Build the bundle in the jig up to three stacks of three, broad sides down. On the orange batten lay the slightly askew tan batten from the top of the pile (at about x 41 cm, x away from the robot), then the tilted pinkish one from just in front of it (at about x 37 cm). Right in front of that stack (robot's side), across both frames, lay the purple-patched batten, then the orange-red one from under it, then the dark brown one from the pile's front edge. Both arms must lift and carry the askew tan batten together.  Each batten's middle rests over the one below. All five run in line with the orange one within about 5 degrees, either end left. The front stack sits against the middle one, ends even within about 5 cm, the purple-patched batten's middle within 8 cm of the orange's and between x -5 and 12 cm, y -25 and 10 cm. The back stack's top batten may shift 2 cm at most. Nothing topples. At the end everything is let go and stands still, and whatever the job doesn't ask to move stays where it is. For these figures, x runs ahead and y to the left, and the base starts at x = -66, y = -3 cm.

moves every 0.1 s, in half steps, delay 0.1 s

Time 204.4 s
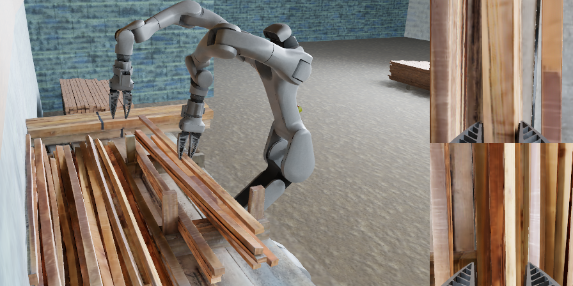C520 R396640729487599496407487465046e469543788 L468673689479597491589523539032e511536644 E500530

L513508505
L526518510
L537534515
L545546517
L541544516
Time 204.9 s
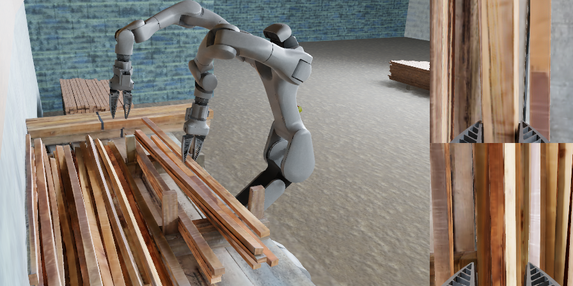C520 R396640729487599496407487466046e469543788 L474677691479597490589523539032e510538646 E500530

L529548514
L518550509
L516548508
L509532505
L501526503
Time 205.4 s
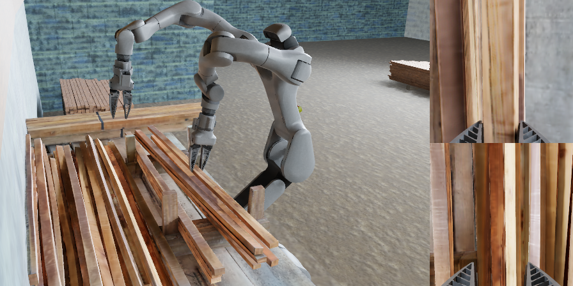C520 R396640729487599496407487466046e469543788 L480689694480597490589522539032e506544649 E500530

L496526500
L496524500
L496518500
L496510500
L496508500
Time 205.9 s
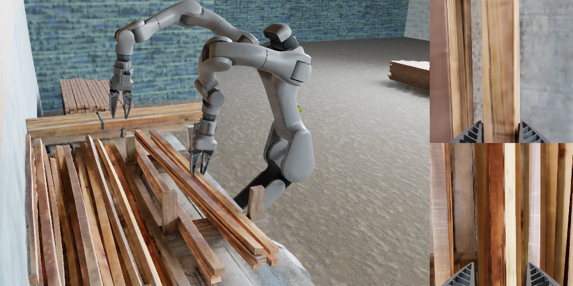C520 R396640729487599496407487466046e469543788 L481694694480598491589522539032e505548649 E500530

L494510500
L494512500
L494512500
L494510500
L494508500
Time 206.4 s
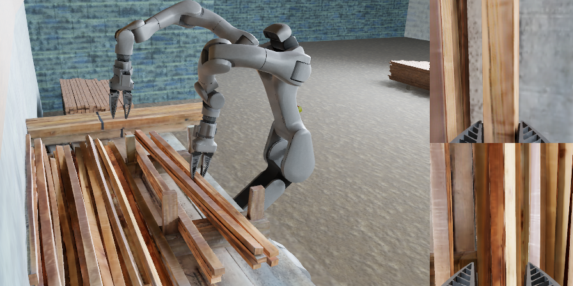C520 R396640729487599496407487466046e469543788 L481696694480598491589522539032e504550650 E500530

L494504500500498500514
L494502498500500500509
L497502497500500500508
L499502497
hold
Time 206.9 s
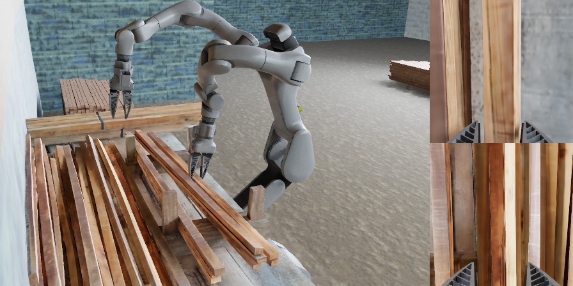C520 R396640729487599496407487466046e469543788 L480697694480598491589522540039e504550649 E500530

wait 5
L502492501
L504484501
R501504496 L510464497
R504508491 L510450491
R511522477 L503442469501500498500
R518536464499500497500 L501438449501500496500
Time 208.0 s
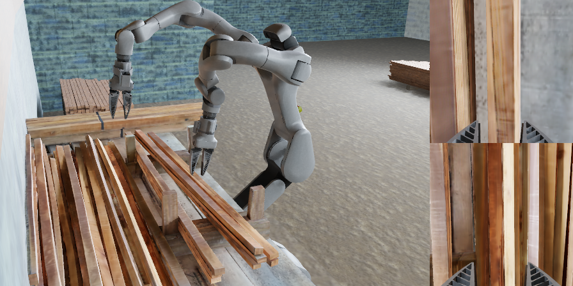C520 R396640728487599496407486466046e468543787 L481690692480598491589521539039e506546646 E500530

R527548448 L480448426502502494500
R530558441500500496500e483516461 L466462412502502494500e537490411
R535566437 L459478400500498494500
R532566435500500496500 L454488398503498493500
R534568434500498494500 L452492398503498493500
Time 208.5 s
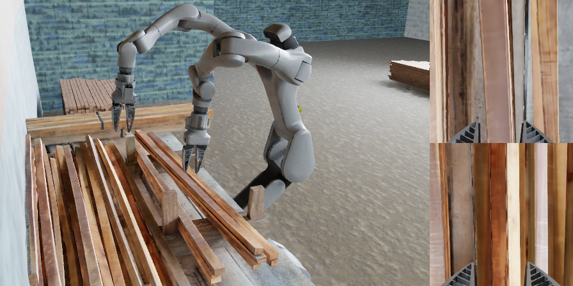C520 R401652714489599494407487466046e465547779 L474681672485599493591517537039e515541629 E500530

R534568436 L456492399503498493500e533484464
R534568434500500496500 L456492399503498493500e528476483
R534568434e481554454 L439480410503500497500
R534568436500500496500e484558453 L441484408504500495500
R533572444500500494500 L442490411504502495500
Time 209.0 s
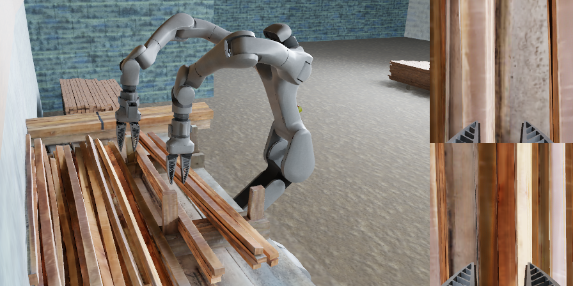C520 R409667696492599492407490466046e460556767 L463680645493600494592509537039e521540620 E500530

R531566443 L444502418503502497500
R531560443 L447512426503502497500
R529556447500500496500 L455526435501502496500
R529554449 L458536438501502496500e475552497
R528552451500500496500 L464540443504502495500e475558497
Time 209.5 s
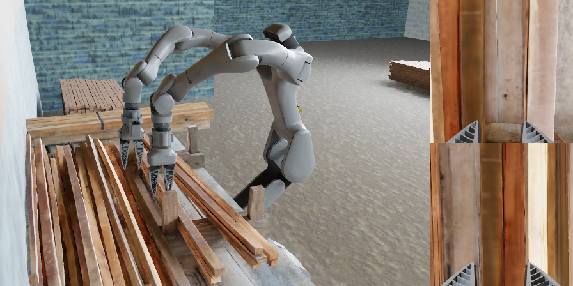C520 R415683681495600492406492466046e459568754 L449683622497600494593505536039e518546620 E500530

R530548451 L469542447504500495500
R523538464 L475532460
R518526475e505536481 L482522476501502498500
R511514487e503524493 L490510492
R506510502 L497504503
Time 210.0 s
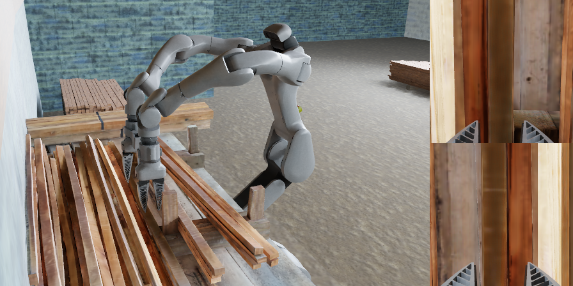C520 R420690672496600491406493465046e460576747 L443690611500600496593502537039e514555620 E500530

R500504506 L500500506
R500504504 L498500506
R500504504 L498500506
R500504504 L498500506
L499500504
hold
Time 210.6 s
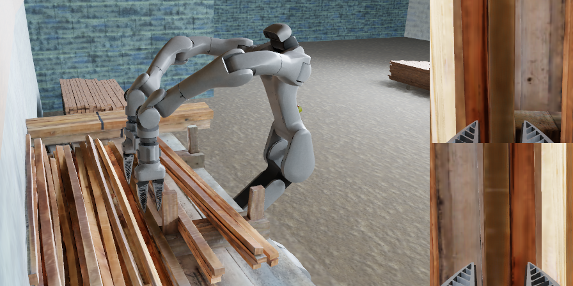C520 R420691673496600492406494466046e460577747 L443690612499600496593502536039e513555621 E500530

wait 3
L500508500
L500518500
R500498500499500497500 L500530500
L498538499
L498536499
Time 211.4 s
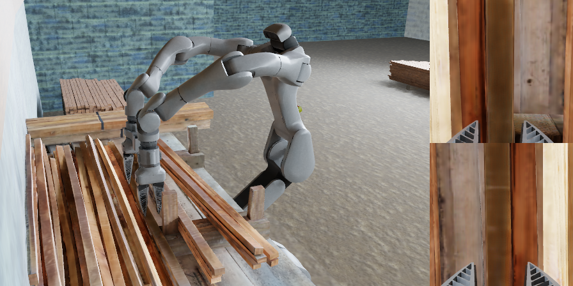C520 R420691673497600492406495466046e460577747 L444694612500600496593502536039e513558621 E500530

R503500499 L497528501
L497520501
R501500498 L497516501
L496514499
L496512499
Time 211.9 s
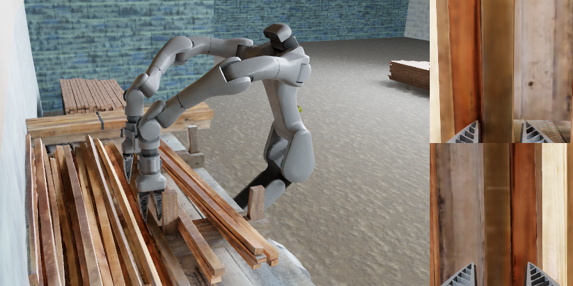C520 R419691673497600491406495466046e460578747 L444700612500600496593501536039e511562622 E500530

L496508500
L496504500
L496502500
hold
L496498500502502501461
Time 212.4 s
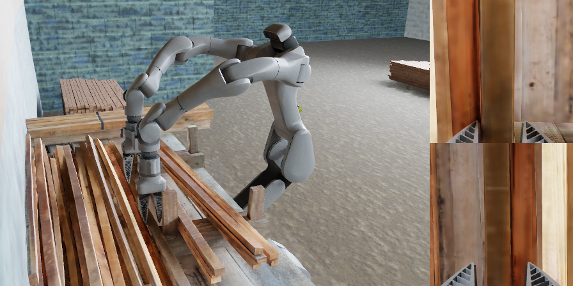C520 R419691673497600491406495466046e460578747 L444702612500600496593501536039e511563622 E500530

L496498500502502501461
L500500500500500500472
L499500502500500500472
L500500500500500500472
L500494500
L498490499
L497480501496500499490
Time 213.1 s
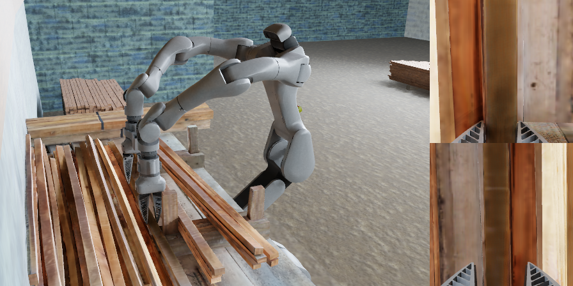C520 R419691673497600491406495466046e460578747 L443702612500600496593502535029e511563622 E500530

L497474501
L496480499496500499490
L496484499
L497484497496500499490
L497484497
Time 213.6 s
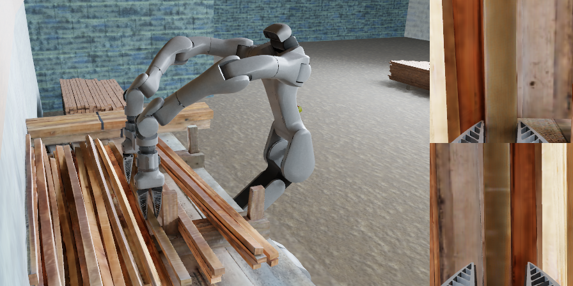C520 R419691673497600491406495466046e460578747 L443698613501600494594501535029e510561623 E500530

L498486495
L500488496496500499490
L500488496
L500488496e503496497
L500492494e505498493
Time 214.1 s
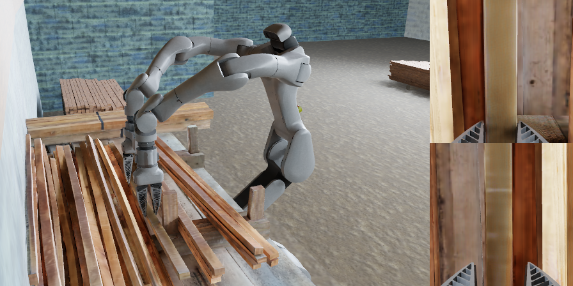C520 R419691673497600491406495466046e460578747 L442694613501600493594501535029e510559624 E500530

L504498495
L504500495
L501500496
L501500496
L501498496
L500498496
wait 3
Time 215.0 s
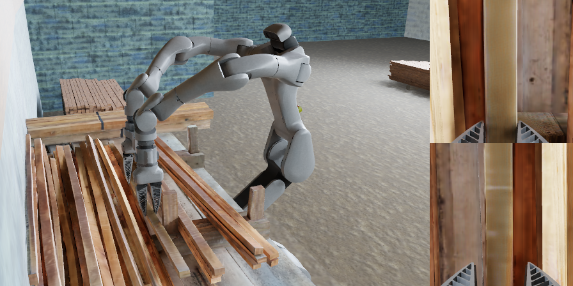C520 R419691673497600491406495466046e460578747 L442694612502600492594501535029e510559624 E500530

hold
R500510500
R500520500503498499500
R500528500
R501530503
R500528504
R499520504
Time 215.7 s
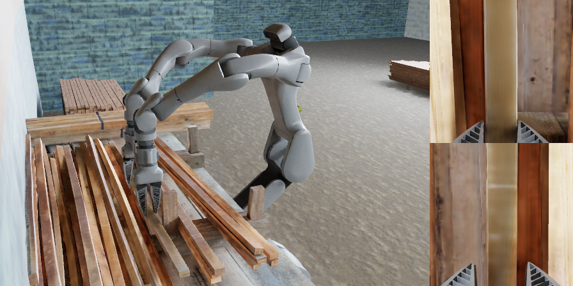C520 R420696673498600492406496465046e461581745 L442694612502600492594501535029e510559624 E500530

R499516502
R497514501
R497514501
R497514501
R497512501
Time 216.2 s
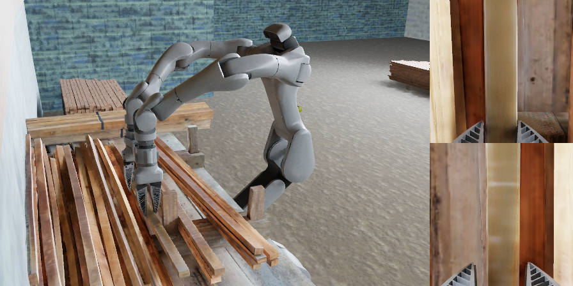C520 R420699673498600492406496465046e461584744 L442694612502600492594501535029e510559624 E500530

R497510503
R497510503
R497508503499500502460
R497504501499500502460
R501502503500500500470
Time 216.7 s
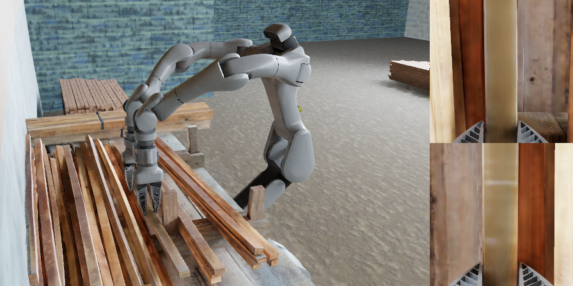C520 R419701672498600492407495465031e462585744 L442694612502600492594501535029e510559624 E500530

R501500503500500500470
R501500503500500500470
hold
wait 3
L500500500500500500519
L500500500500500500519
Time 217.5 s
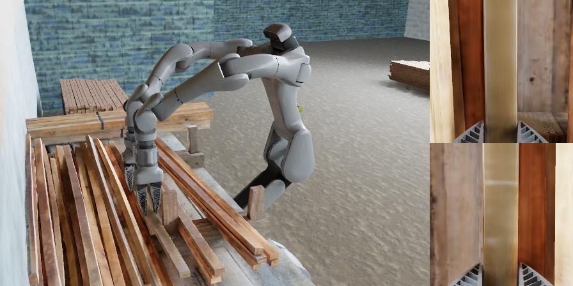C520 R419701672498600492407495465031e461585745 L442694612502600492594501535029e510559624 E500530

L500500500500500500518
hold
hold
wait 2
R496496500 L502492501
R496494499 L501482503
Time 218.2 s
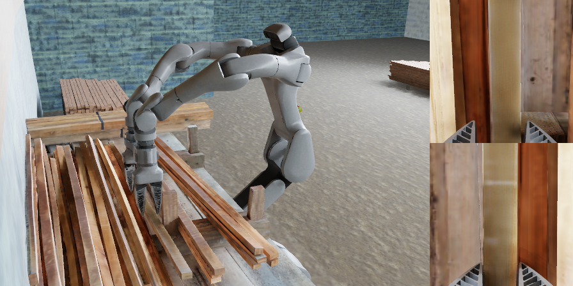C520 R420701673498600492407495464031e461585745 L442693612502600492594501535046e511559624 E500530

R493484497502500501490 L501462503
R491476495 L503448503
R487466495504498501490 L512438509
R486458497506498502490 L520436514
R486444497506498502490 L533434519501500503500
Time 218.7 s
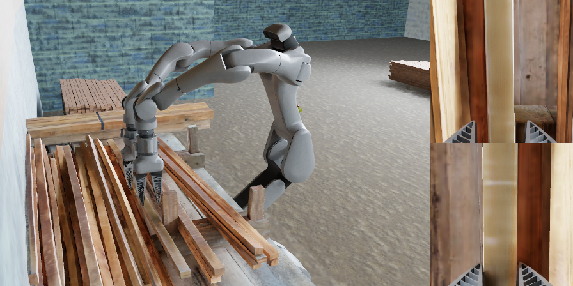C520 R419697672498600494407496464031e462583743 L443683614502600492594501534046e514551623 E500530

R487434499506500502490 L541432522
R484424502 L548422525500498504500
R482416502 L553416529502498507500e571436466
R484410502502498501490 L557410531502498507500e578440464
R483408504 L557408531502498507500
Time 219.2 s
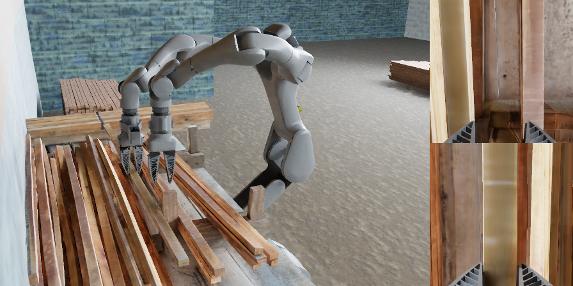C520 R417680673499600497407498464031e462574741 L455665620498600492594504534046e527536617 E500530

R485408505499496502490e499456514 L560410534502500507500
R493408506e498452521 L559410536502500507500
R523418518498498499490 L559420536502498507500
R544424526498496499490 L559430536502498507500
R569446531499496497490 L556456533502500507500e567490477
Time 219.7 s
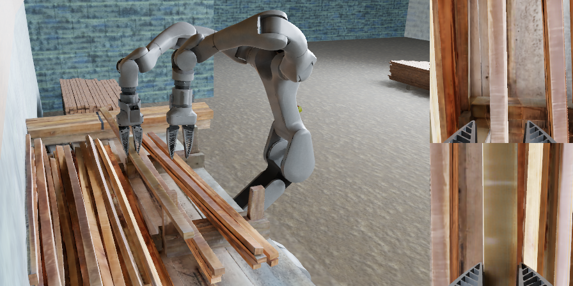C520 R419660677499600498408498461031e462562747 L470645629493600493593509535046e546524612 E500530

R582468538500496500490 L551476529502500507500e558502473
R589496541 L545496522502498505500
R588512539498496499490 L535502520
R585528535 L525504514501500503500
R582536532 L518502509
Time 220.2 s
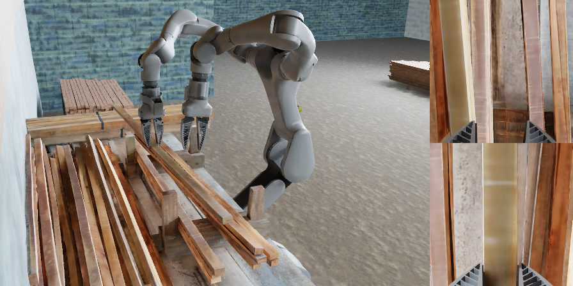C520 R440659686500600498409499458031e462552761 L480641635488599494593513535046e557523608 E500530

R578540531502500501490 L512498507e514486508
R578544531 L509496505e513482511
R575544529e492534516 L502492507
R573542528 L504494506
R554532521 L506498507
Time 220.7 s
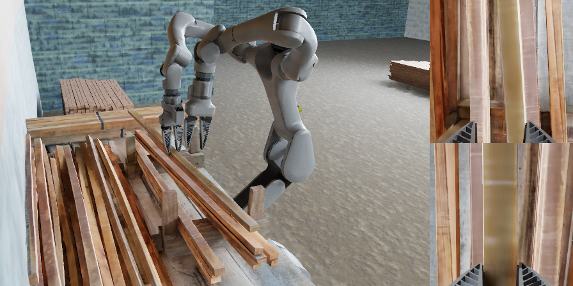C520 R458669694499600499409498458031e460555766 L482640635488599494592514535046e559522608 E500530

R537522515 L506500507
R517510505e504490495 L504500506e510488508
R511502500e505484493 L505500504e510488508
R500494494 L500496504
R501496492
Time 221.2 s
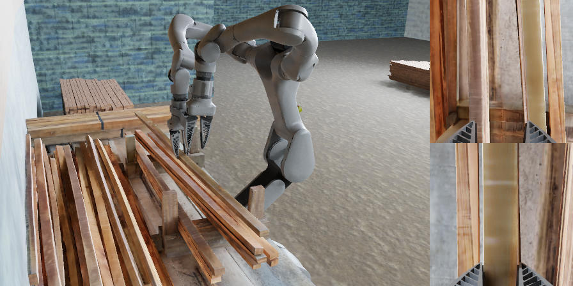C520 R465673697500600500409499458031e460557767 L482640636488599494593514535046e559520609 E500530

R503498493
R502498494
R501498496
R501498496
hold
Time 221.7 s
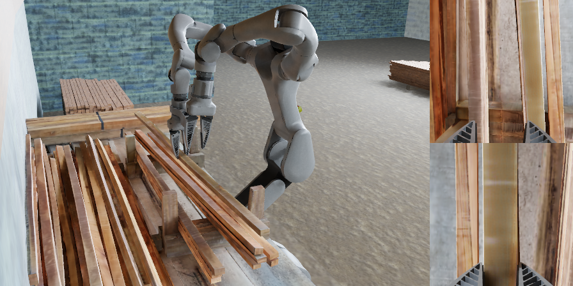C520 R465673697500600499409499458031e460557767 L482640636488599494593513535046e559520609 E500530

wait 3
R511506504501500498490
R524514509
R543530517501500496490
R551544524e498506493
R541538520503500497490e502496490
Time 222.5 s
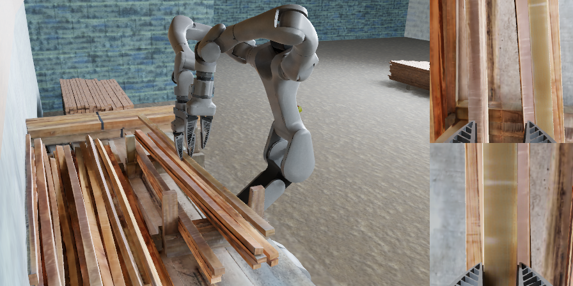C520 R472678698502600499409501459031e459559767 L482640636488599494593513535046e559520610 E500530

R525534512
R516536508501500498490
R520540514
R517530511
R512526509e502500490
